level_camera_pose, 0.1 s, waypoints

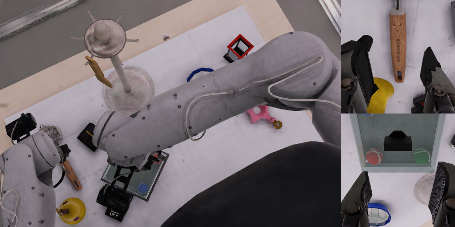R -94 964 94, -5 100 -8, -92 -1 40, 60. L -297 1059 111, -7 99 11, 84 0 54, 43. Camera 1134, 0 98 21, 100 0 0
R476741274495600492408499540060 L426765278493599511584500554043

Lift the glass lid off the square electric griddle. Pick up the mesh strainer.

R476742273495600492408499539060 L426765278493599511584500554044
